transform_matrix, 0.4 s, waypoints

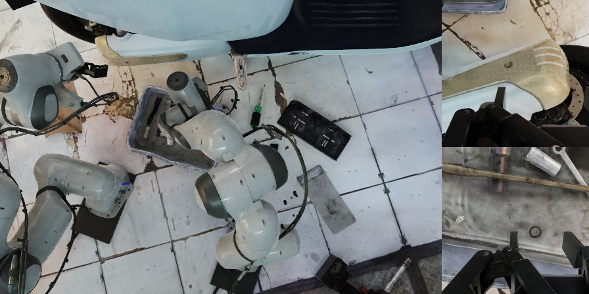R 379 92 52, -2 -1 -100, -26 96 -1, 55. L 348 367 394, 48 -1 -88, -3 100 -2, 88. Camera 118 -171 1338, 13 8 -99, 35 -94 -3
right matrix: -0.965 -0.263 -0.020 0.379 -0.263 0.965 -0.015 0.092 0.023 -0.009 -1.000 0.052; gripper: 0.055
left matrix: -0.875 -0.026 0.483 0.348 -0.033 0.999 -0.005 0.367 -0.483 -0.020 -0.875 0.394; gripper: 0.088

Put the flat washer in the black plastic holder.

right matrix: -0.962 -0.273 0.003 0.385 -0.273 0.962 -0.004 0.094 -0.002 -0.004 -1.000 0.018
